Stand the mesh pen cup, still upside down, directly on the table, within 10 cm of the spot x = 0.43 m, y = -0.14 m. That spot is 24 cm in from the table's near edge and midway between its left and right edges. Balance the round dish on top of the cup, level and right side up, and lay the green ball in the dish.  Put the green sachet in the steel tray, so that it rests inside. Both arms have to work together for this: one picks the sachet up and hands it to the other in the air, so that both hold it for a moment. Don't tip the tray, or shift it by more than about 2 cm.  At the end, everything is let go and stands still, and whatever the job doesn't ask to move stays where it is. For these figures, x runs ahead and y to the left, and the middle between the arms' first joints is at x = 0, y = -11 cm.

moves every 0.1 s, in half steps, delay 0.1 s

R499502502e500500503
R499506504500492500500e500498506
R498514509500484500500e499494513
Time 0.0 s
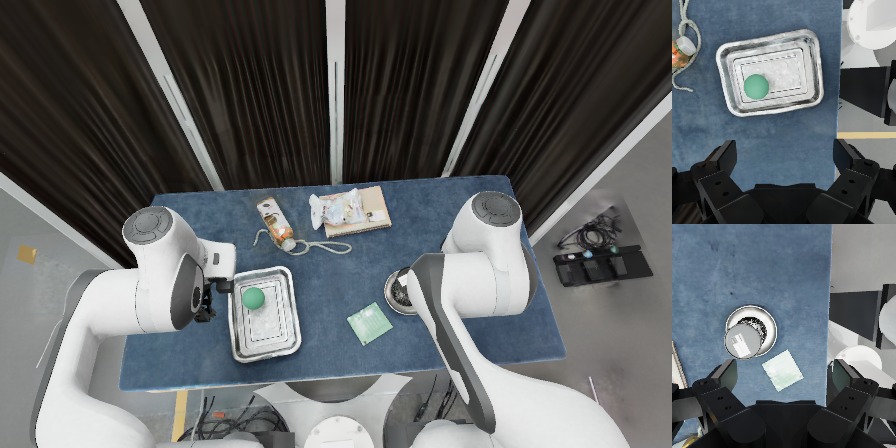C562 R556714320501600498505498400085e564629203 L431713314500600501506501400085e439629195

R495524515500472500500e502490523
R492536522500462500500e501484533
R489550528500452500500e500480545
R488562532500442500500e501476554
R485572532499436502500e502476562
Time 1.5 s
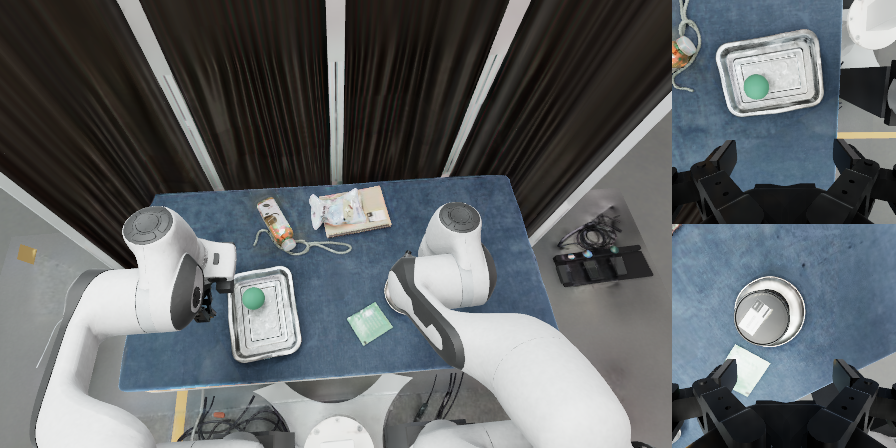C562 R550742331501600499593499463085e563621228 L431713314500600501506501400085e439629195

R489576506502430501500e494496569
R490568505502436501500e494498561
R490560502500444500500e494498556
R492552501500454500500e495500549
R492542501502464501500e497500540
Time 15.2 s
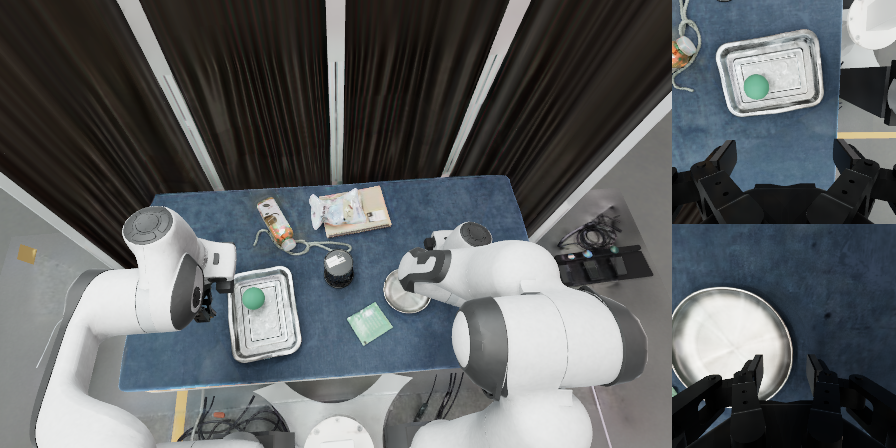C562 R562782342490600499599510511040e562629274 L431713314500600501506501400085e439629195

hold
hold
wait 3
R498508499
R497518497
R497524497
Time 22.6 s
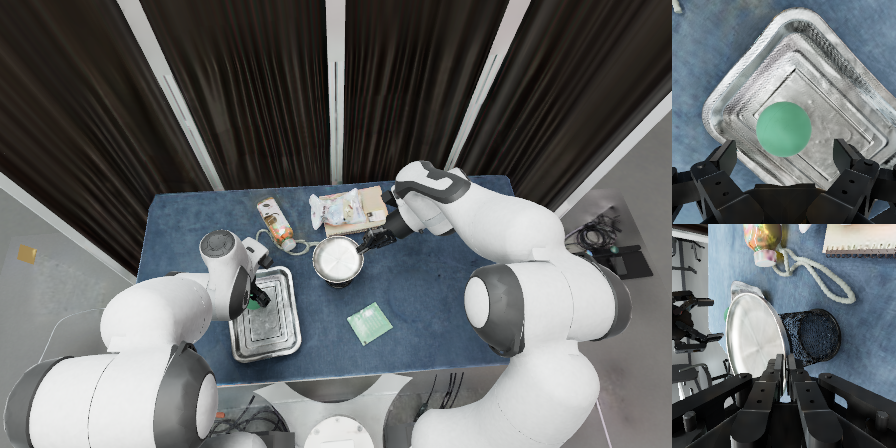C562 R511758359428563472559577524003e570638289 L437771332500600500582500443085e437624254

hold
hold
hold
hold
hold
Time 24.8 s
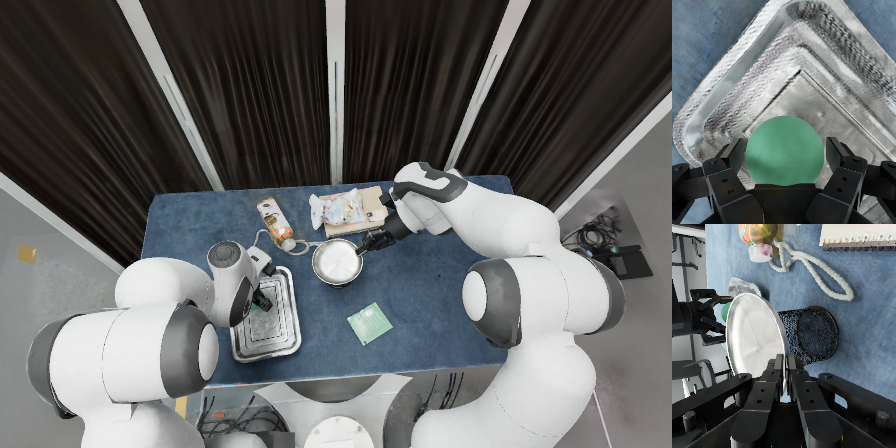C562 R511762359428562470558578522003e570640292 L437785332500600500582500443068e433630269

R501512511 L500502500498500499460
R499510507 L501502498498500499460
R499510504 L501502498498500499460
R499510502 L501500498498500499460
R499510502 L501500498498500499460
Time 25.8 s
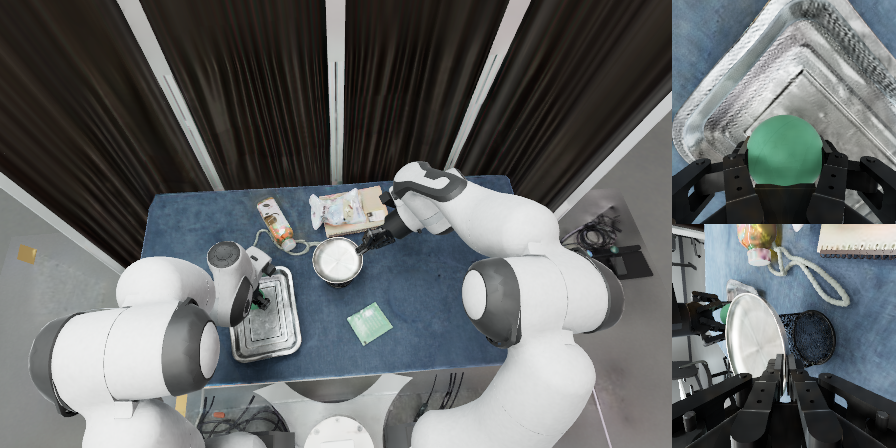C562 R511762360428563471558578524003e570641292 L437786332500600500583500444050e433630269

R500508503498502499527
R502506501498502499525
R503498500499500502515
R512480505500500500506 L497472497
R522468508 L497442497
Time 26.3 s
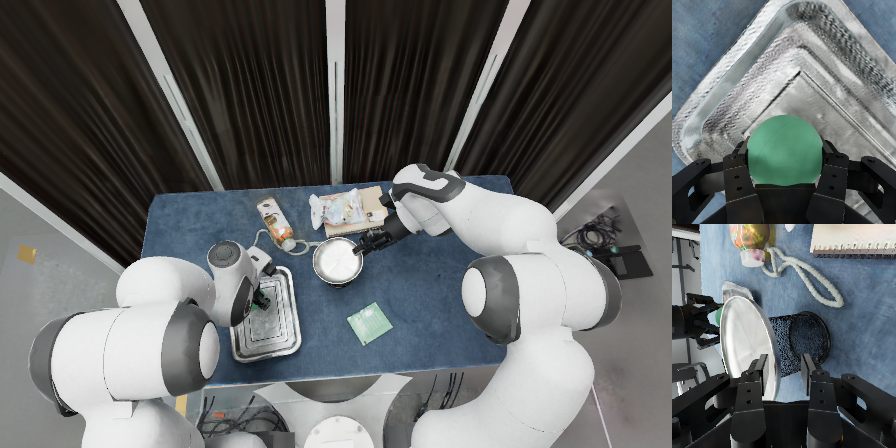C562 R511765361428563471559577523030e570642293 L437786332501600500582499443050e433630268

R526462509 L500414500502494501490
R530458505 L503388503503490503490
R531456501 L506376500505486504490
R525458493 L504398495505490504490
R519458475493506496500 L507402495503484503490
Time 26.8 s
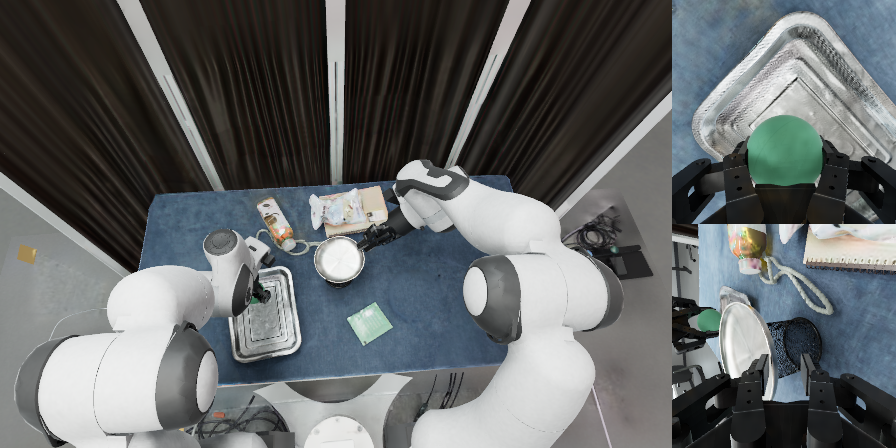C562 R514764364429565473560576525030e571642293 L439774334502600498585498447050e436626259

R514460456491514492500 L511404494503478503490
R511462441488520487500 L518398494502470504490
R509464444489520488500 L517416496502476504490
R508464433492528482500 L520412499503474503490
R506466426490536478500 L521408497503472503490
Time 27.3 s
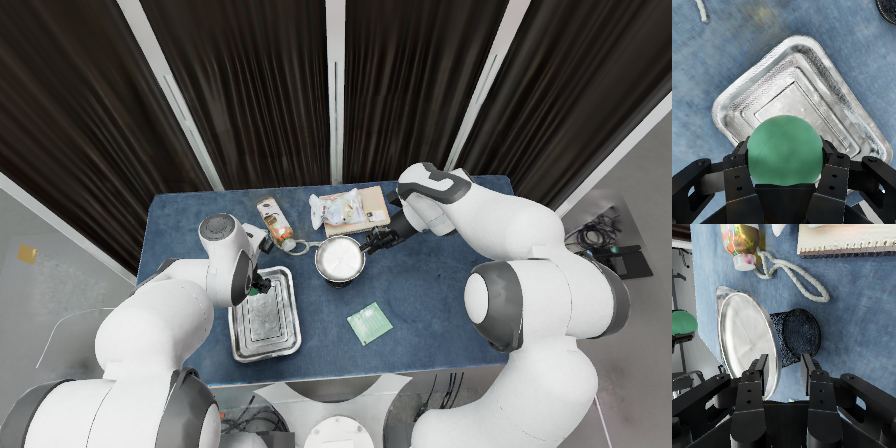C562 R516762361430567475564574519030e570638289 L440759335501600498590498456050e439622246

R505466412490544472520 L517428496503476503490
R504466400488546468520 L512448495503484503490
R507464395489548467517 L507470492503490503490
R508464393489550467508 L505484491503492503490
R510468394489550467500 L504490493502494501490
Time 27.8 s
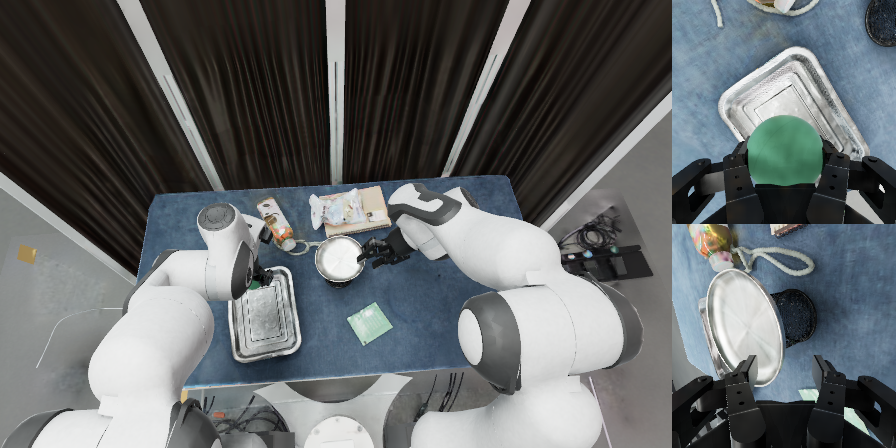C562 R516761350437576486577563499050e564630276 L442751335501600499593499464050e441621239

R511472396489550467500 L504490493502494501490
R510478397489550467500 L502490491
R510484400491552468500 L501490493
R507490403491552468500 L498494493
R505496406492552467500 L495496493
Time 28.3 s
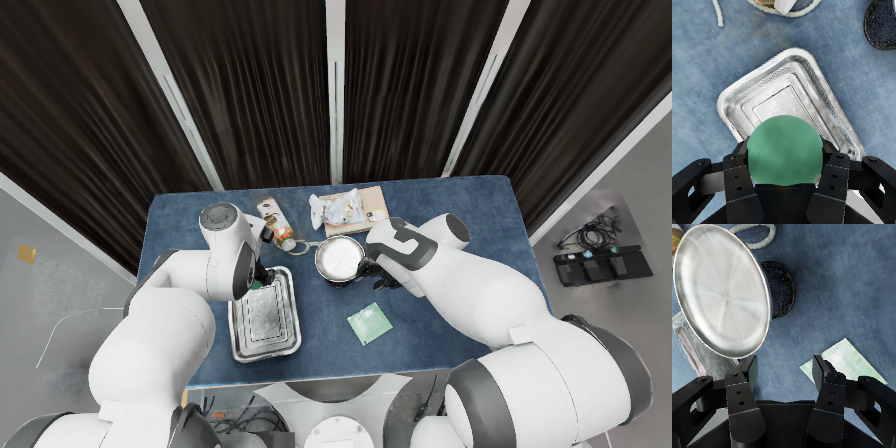C562 R515760336451587496585546474050e556623258 L443749335501600499594499467050e441621238

R502502409492552467500 L494500495
R501506413491552468500 L496502499
R501512419492550469500
R505514430492544472500
R509516441494538473500 L500502503
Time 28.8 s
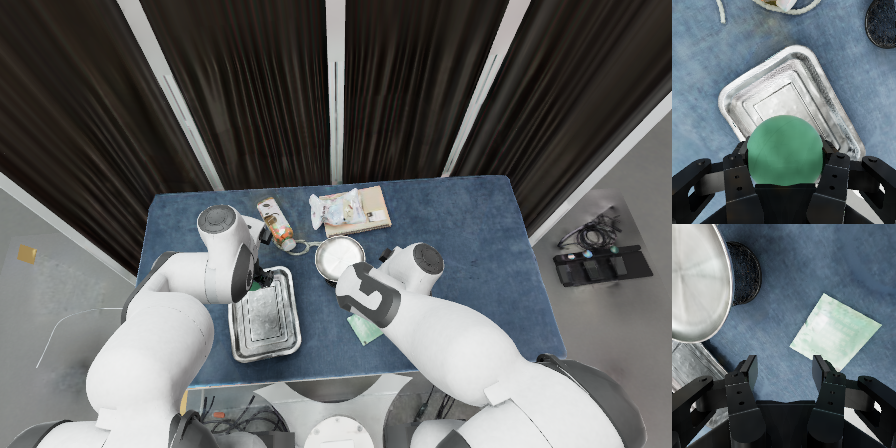C562 R512763323468595502582529450050e551622245 L443749334500600500595499467050e441621236

R515510458494528482500
R516510466497526485500
R518508470498524487500 L500502503
R516510472496522486500 L500502503
R515510471496520486500 L500502503
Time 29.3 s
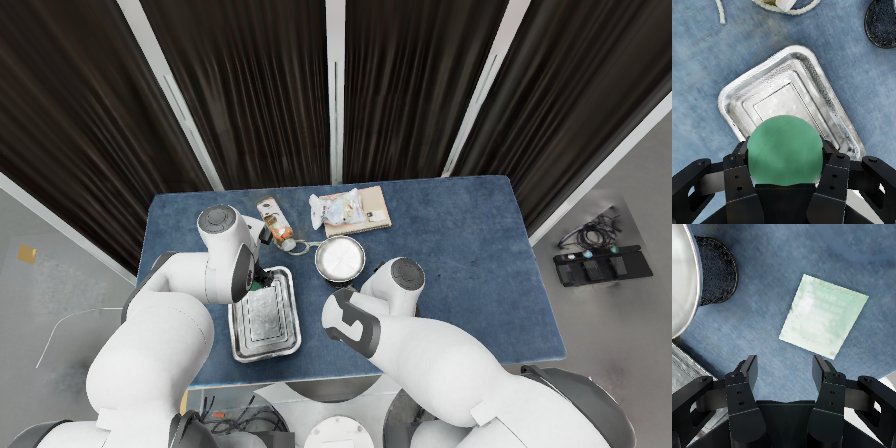C562 R510765318476597503576520439050e548622241 L443749334500600500594499467050e441621236

R516512472496520486500 L500502503
R518512473496520486500 L500502503
R521514476498520487500 L500502503
R524510481498516490500 L500502503
R526508485499514492500 L499502504
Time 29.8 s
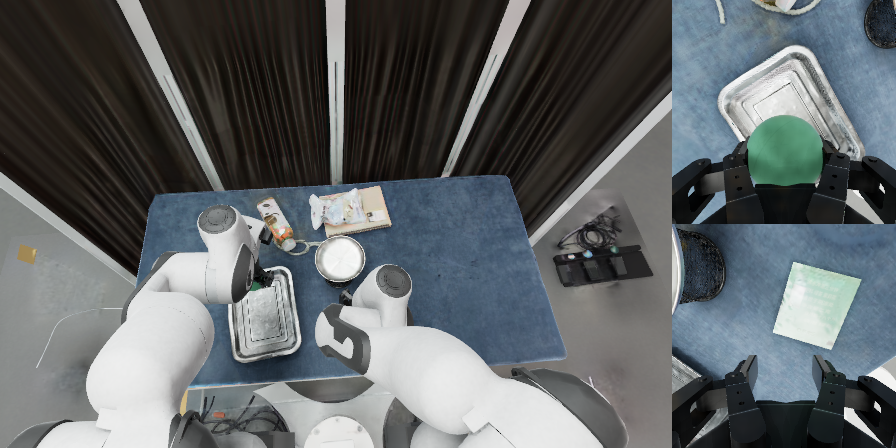C562 R508767314482598503573516433050e547622241 L443749334500600500594499467050e441621236

R528506490498512493500 L499502504
R529506491498510493500 L499502504
R528504492498510493500 L499502504
R526504491500510494500 L499500504
R523504491498508496500 L499500504
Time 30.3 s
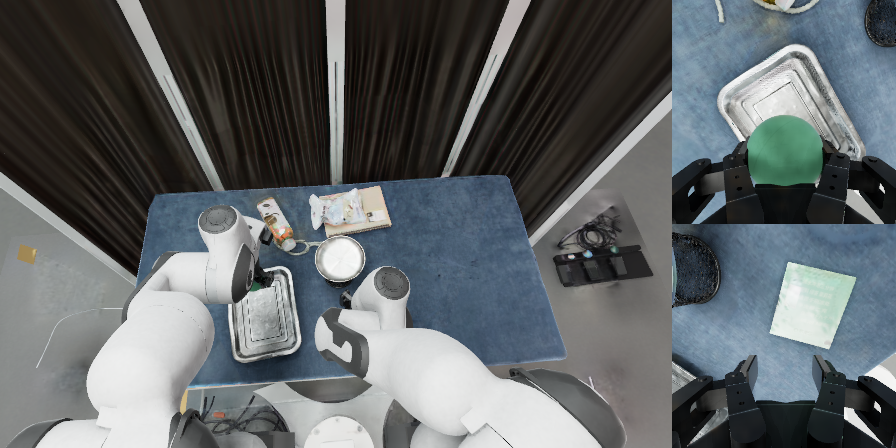C562 R509767314483599503571514431050e547622240 L443749334500600499594499467050e441621236

R517500493
R511498496
R504496498
R500496500
hold
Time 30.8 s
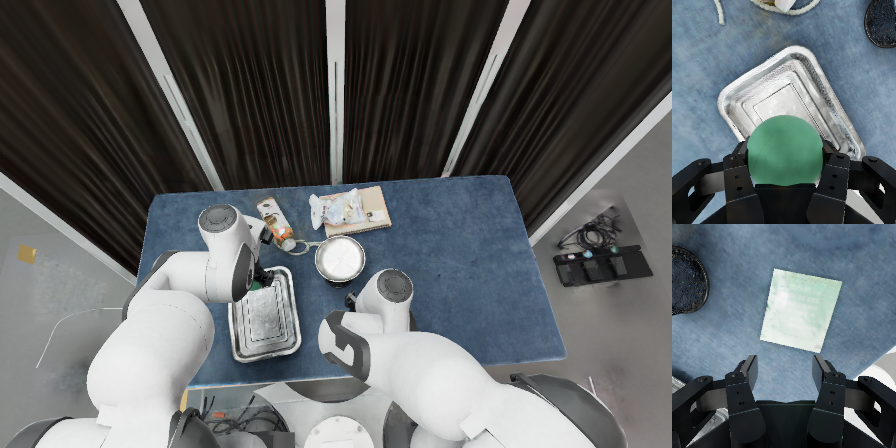C562 R512768313485599503569513429050e547622239 L443749334500600499594499467050e441621237

hold
R497500497
R497500497
R497500497
R497500497
hold
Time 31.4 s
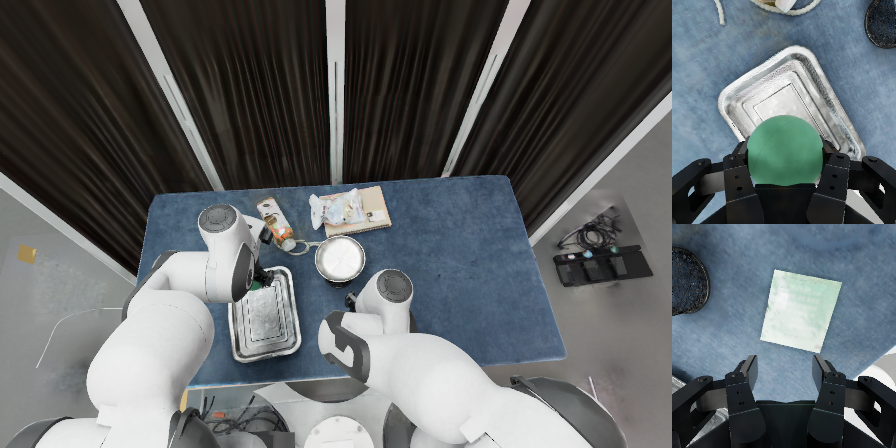C562 R512768313485599503569513429050e547622238 L443749334500600499594499467050e441621237

hold
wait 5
R496500502e502500504
R494502500498502499500e506498511
R489506498497504497500e512498523
R483512496495508496500e515498537
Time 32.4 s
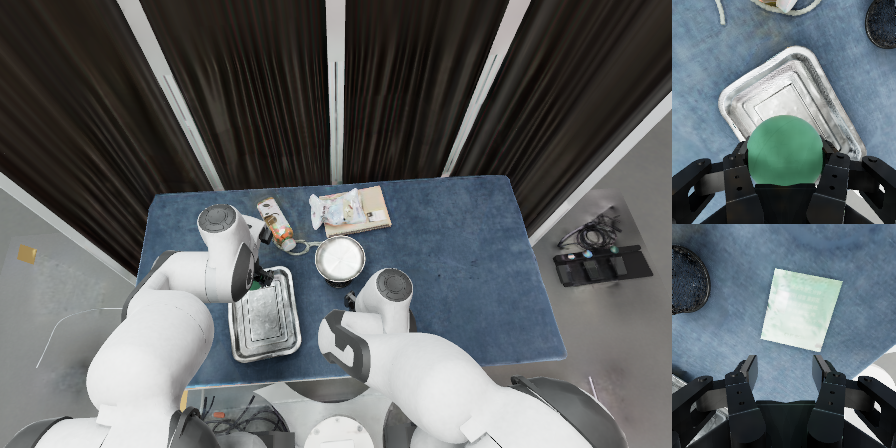C562 R511767313485599503569512429050e547622239 L443749335500600500594499467050e441621237

R475520492494512495500e518498555
R469532489492514493500e516502573
R467542490492516493500e512504587
R467552490495518493500e503510598
R468562491497518492500e493514603
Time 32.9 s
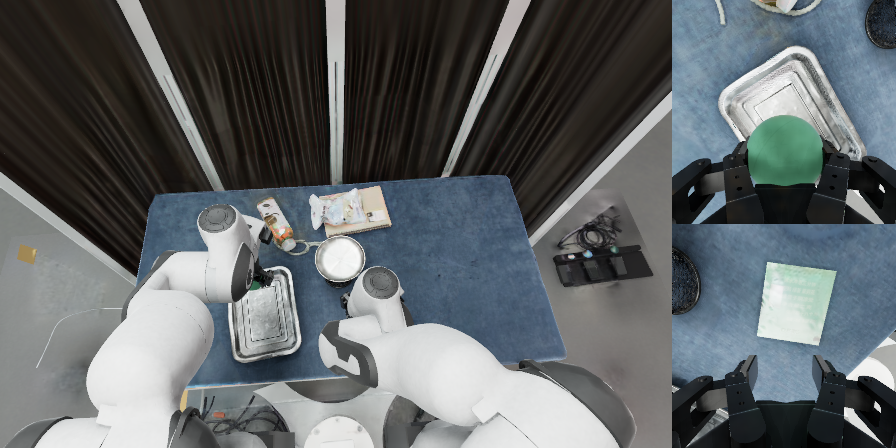C562 R509769311491600500565506424050e550622244 L443749335500600500594499467050e441621237

R471568488498518490500e482518601
R474568488499516492500e474522597
R476566487501516493500e468524586
R478562489501514496500e464524575
R481554491503510497500e464522559
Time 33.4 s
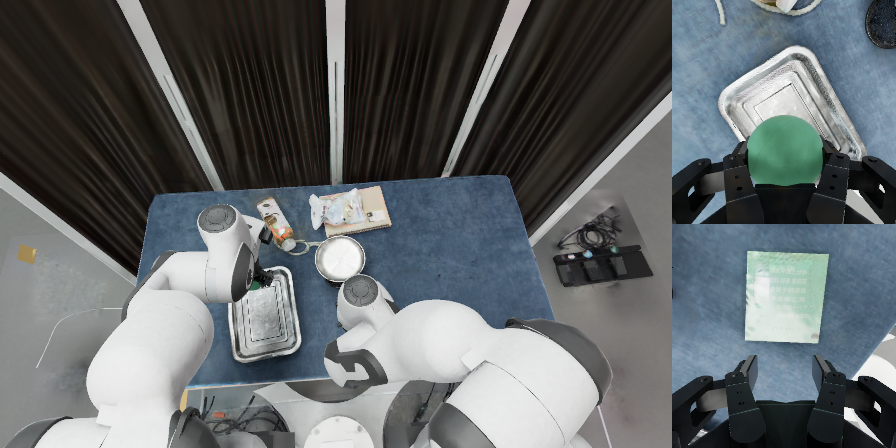C562 R507777309499600499558500418050e549623256 L443749334500600500594499467050e441621237

R484542494503508497500e468520546
R486530498e477514533
R486520501
R485514503
R485514503
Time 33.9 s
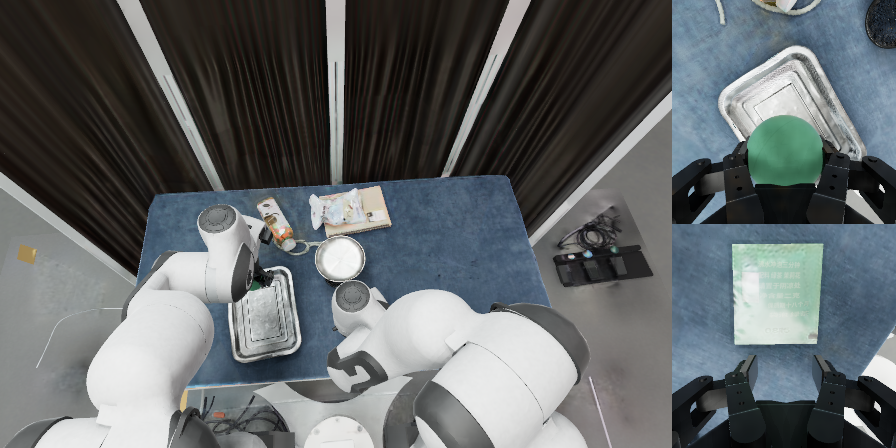C562 R507782308502600498554497416050e546625261 L443749334500600500594499467050e441621237

R486514501
R487514499
R493510499
R496506502
R499502502
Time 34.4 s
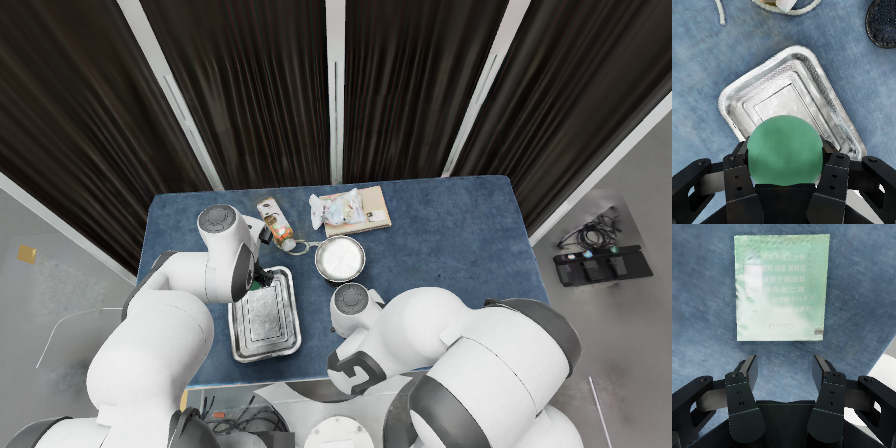C562 R505784308501600500554499416050e545626263 L443749334500600500594499467050e441621237

hold
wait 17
R503500497
R501504498
R498510499
R497514500
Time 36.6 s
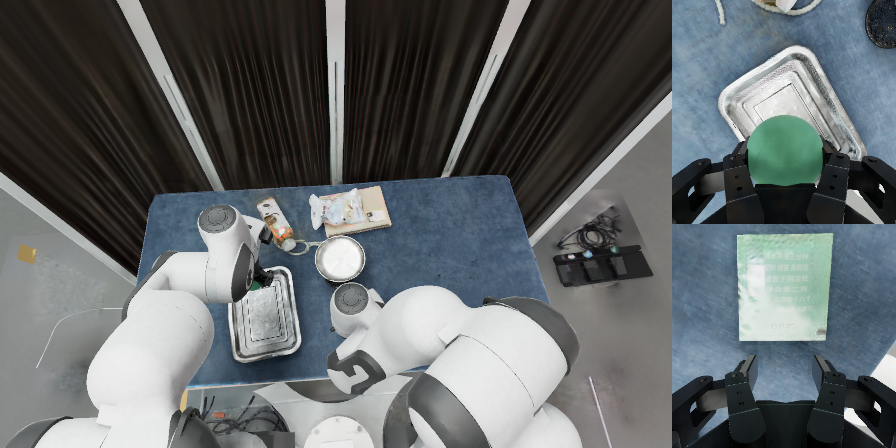C562 R505784308501600500554500416050e544626264 L443749334500600500594499467050e441621237

R496520502
R496524502
R496528502
R495530503
R495532503
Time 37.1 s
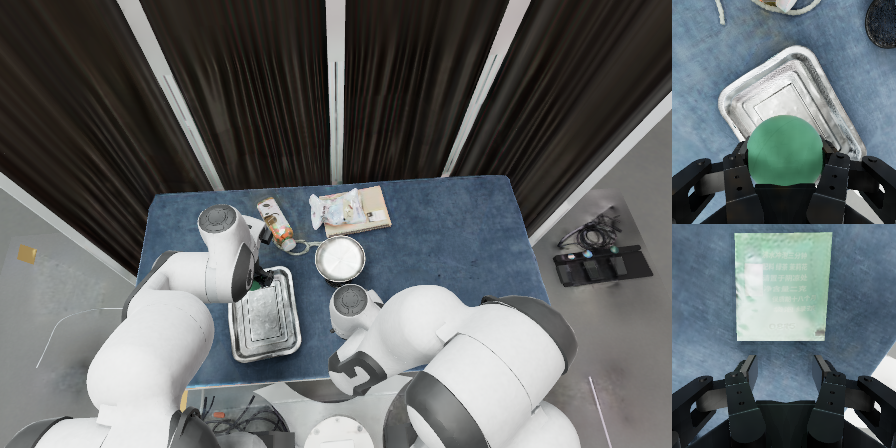C562 R505785308501600500555499416050e544627264 L443749334500600500594499467050e441621237

R493532505
R493532508
R493530508
R492530509
R491530511
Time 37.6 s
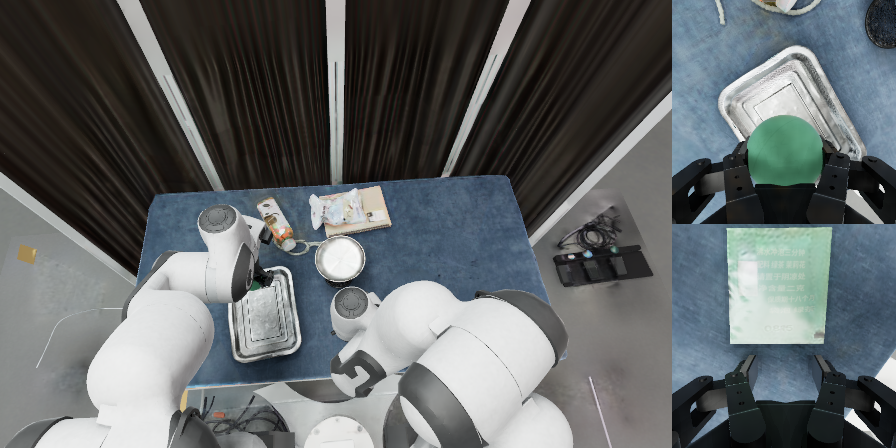C562 R505787307501600500554499416050e542628267 L443749334500600500594499467050e441621237

R491532511
R491532511
R491532511
R491528511
R500500500
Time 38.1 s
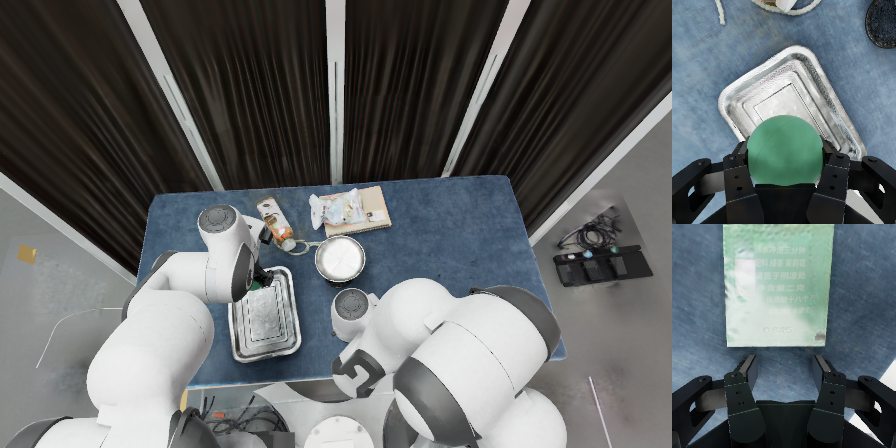C562 R505789307501600500555500416050e541629268 L443749334500600500594499467050e441621237

hold
hold
hold
hold
hold
R499500504e500500500
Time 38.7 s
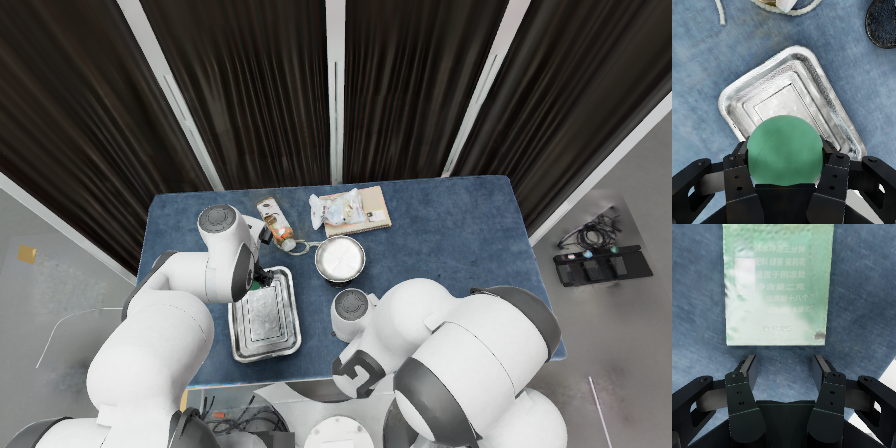C562 R505789307501600500555500416050e541629268 L443749334500600500594500467050e441621237

R493496508e502500501
R491496511e502500501
R491496511e502500501
R494496510
R495498509
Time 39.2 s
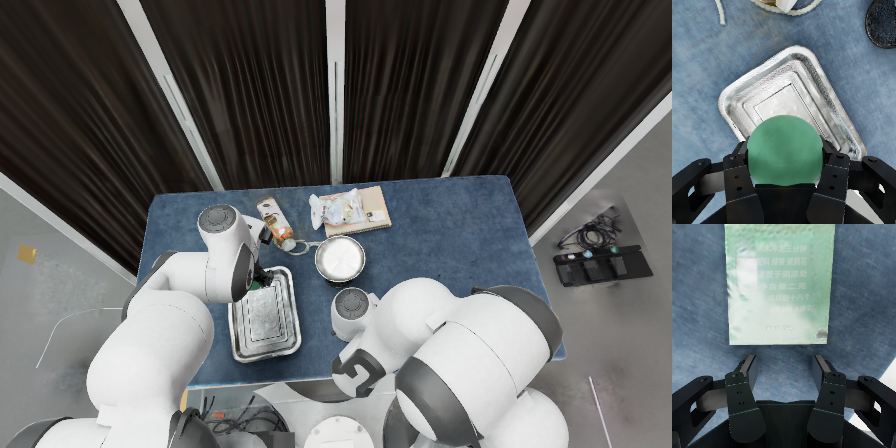C562 R505788307500600500554500416050e541629268 L443749334500600500594500467050e441621237

R496500507
R496500507
R498500506
R496500505
hold
hold
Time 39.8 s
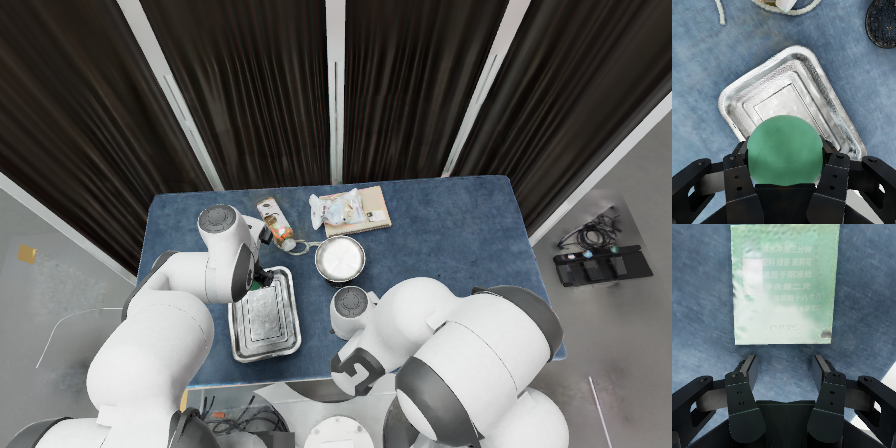C562 R504788308500600500554500416050e542629268 L443749334500600500594500467050e441621237

hold
hold
hold
hold
R516502512499506502500
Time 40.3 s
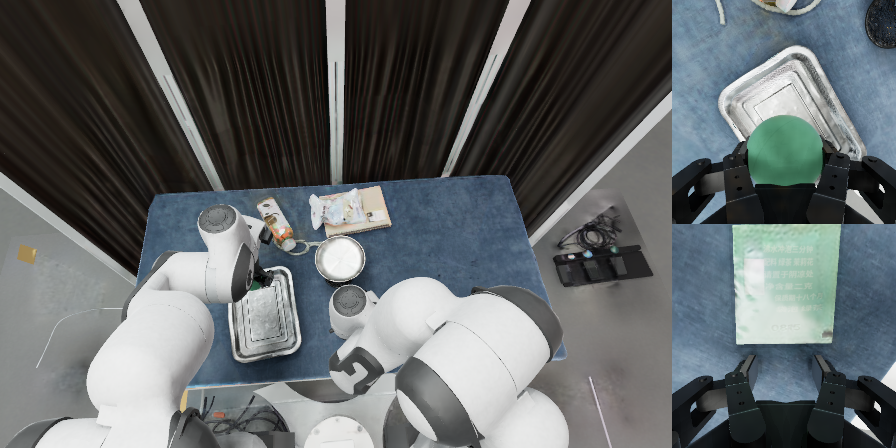C562 R504788308501600500554499416050e542629268 L443749334500600500594500467050e441621237

R533502523499510502500
R551502536500520500500
R563502544500526500500
R570502545500530500500 L520500507500498500490
R571502543500532500500 L541500514500494500490
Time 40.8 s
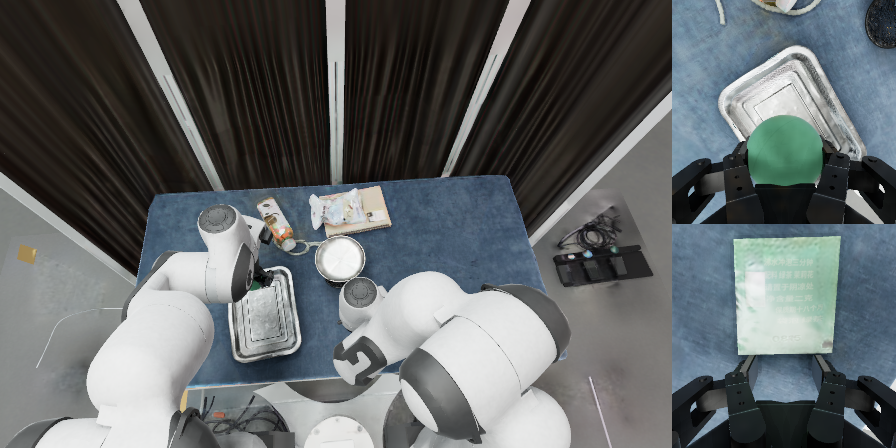C562 R510788313500600499545499411050e544629270 L443749334500600500594500467050e441621237

R580502543500532500500 L566500525500490500490
R585502542500534500500 L585502534500488500490
R591502542500534500500 L595504543500486500490
R572502530501526498500 L578508538498488499490
R574502527501524498500 L578512541497488497490
